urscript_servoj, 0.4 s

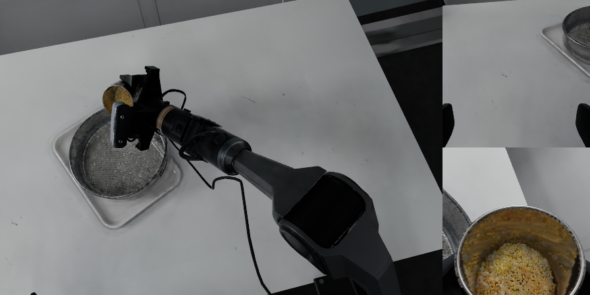R joints 32 127 -88 -30 -15 -21, 515 54 126, 74 57 -36, 62 -35 70, 74. L joints 5 2 0 -6 26 9, 172 300 129, 90 5 -42, 2 -100 -8, 100. Camera 114 -47 765, 37 -9 -93, -23 -97 0
servoj([0.5619, 2.2177, -1.5273, -0.5256, -0.2646, -0.3726]) # right
rq_move(67) # right
servoj([0.0935, 0.0418, 0.0029, -0.0962, 0.4592, 0.1606]) # left
rq_move(0) # left

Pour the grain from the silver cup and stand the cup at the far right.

servoj([0.5606, 2.2586, -1.6047, -0.8239, -0.2528, -0.5382]) # right
rq_move(170) # right
